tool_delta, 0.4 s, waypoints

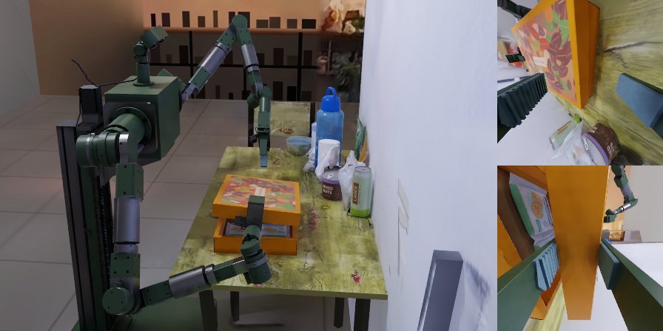R 22 714 1540, 6 15 99, 10 -99 14, 39. L 54 696 1986, -4 68 -74, 5 74 67, 85. Camera 835, 0 34 94, 100 0 0

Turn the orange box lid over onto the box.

R499483501500501492461 L507488565473502500501
